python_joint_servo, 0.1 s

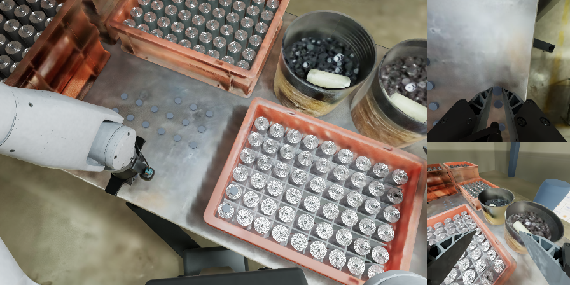R joints 13 57 -8 -127 55 30 49, 251 -413 278, 78 28 -56, 35 -94 1, 78. L joints -30 -69 76 -116 -47 14 -18, 300 195 23, 0 0 -100, -89 46 0, 17. Camera 102 7 793, 33 -2 -95, -8 -100 0
right.servo_j([0.235, 1.001, -0.141, -2.215, 0.956, 0.532, 0.862])
right.gripper.move(0.078)
left.servo_j([-0.525, -1.198, 1.331, -2.028, -0.827, 0.248, -0.317])
left.gripper.move(0.017)

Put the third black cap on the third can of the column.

left.servo_j([-0.671, -1.185, 1.321, -2.102, -0.860, 0.243, -0.394])
left.gripper.move(0.009)
